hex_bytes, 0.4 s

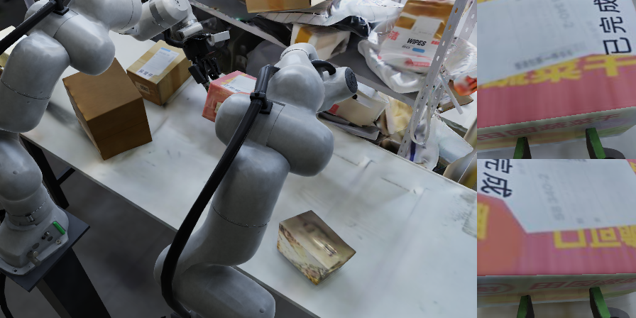R 74 1121 1048, -64 69 34, 52 7 85, 51. L -71 1116 1135, 43 65 -63, -45 -44 -77, 51. Camera 1260, 0 79 61, 100 0 0

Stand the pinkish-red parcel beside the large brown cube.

9078679D369F75669D6BC65776C6C995B77597A69F
